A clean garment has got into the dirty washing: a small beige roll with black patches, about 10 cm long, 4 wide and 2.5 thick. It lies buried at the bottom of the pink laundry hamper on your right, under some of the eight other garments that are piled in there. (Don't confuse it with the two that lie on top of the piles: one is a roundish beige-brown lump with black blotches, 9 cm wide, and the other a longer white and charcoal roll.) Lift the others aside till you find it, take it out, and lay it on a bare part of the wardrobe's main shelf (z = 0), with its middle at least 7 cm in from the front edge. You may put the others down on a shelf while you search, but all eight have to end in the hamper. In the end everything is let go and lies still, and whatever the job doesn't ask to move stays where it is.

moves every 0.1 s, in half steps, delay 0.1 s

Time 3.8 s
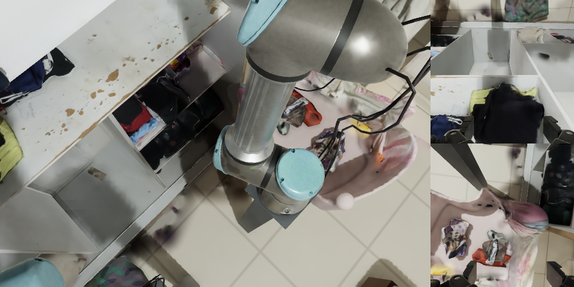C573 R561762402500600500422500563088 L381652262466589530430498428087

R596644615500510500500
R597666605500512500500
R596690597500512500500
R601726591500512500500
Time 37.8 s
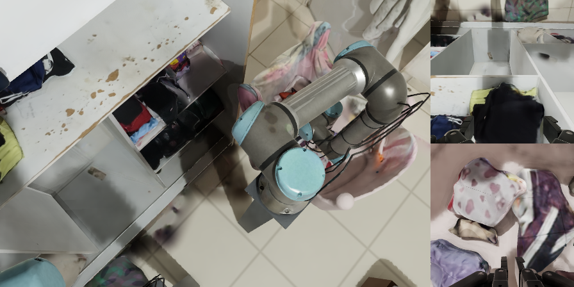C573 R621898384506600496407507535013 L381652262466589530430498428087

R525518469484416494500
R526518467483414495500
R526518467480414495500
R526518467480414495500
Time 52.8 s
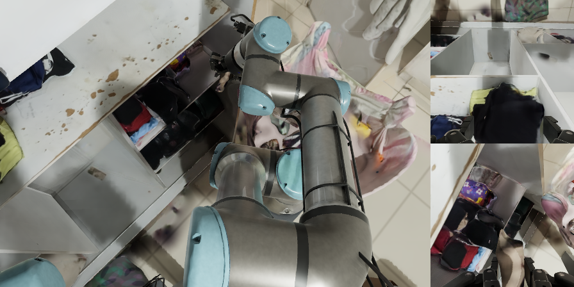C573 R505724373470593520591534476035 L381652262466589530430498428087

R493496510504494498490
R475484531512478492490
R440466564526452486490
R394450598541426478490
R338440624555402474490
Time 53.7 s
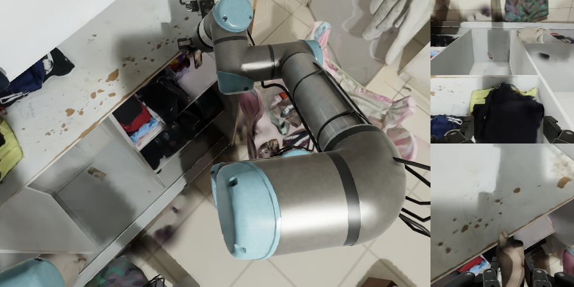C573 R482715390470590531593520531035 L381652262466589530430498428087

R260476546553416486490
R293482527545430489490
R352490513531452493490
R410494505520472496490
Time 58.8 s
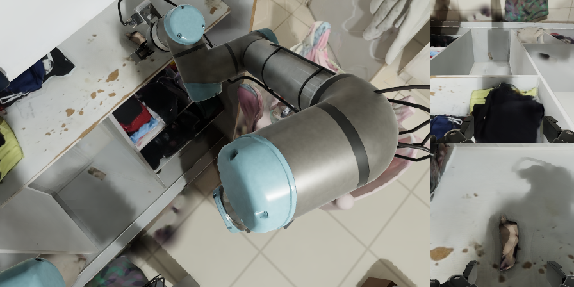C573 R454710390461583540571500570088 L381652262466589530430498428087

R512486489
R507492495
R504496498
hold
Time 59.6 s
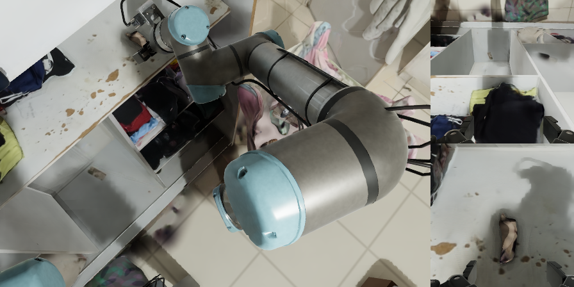C573 R456708388461583540571500570088 L381652262466589530430498428087

hold
hold
hold
hold
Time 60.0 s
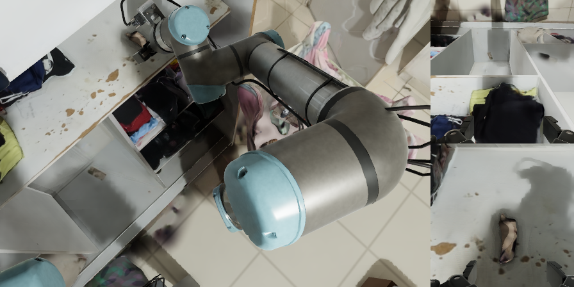C573 R456708388461583540571500570088 L381652262466589530430498428087

hold
hold
hold
hold
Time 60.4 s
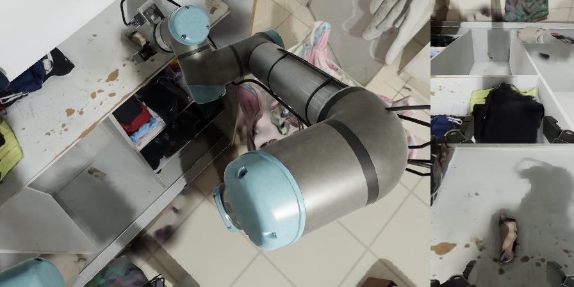C573 R456708388461583540571500570088 L381652262466589530430498428087

done
